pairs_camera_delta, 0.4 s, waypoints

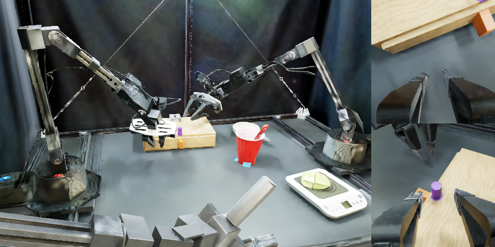R 12 -27 1095, -73 54 -42, -64 -30 71, 33. L -98 76 1016, 9 54 84, 98 8 -16, 14. Camera 525, 1 -92 -39

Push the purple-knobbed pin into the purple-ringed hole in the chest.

R: position x=+3 y=-5 z=+0 rotation rx=+0.4 ry=-0.1 rz=-0.4 grip=+1 | L: position x=+0 y=+0 z=+0 rotation rx=+0.0 ry=+0.0 rz=-0.1 grip=+2
